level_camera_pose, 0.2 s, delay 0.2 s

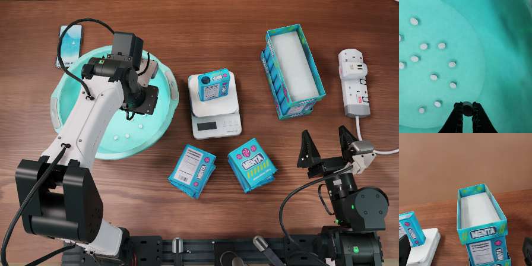R 261 707 222, -18 2 98, 96 22 17, 88. L -153 778 323, 6 98 18, 97 -2 -25, 7. Camera 903, -2 95 30, 100 2 0
R565677305482502598596522517088 L462695331506598518597498475007

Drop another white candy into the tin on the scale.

L476685336509597524595499468000
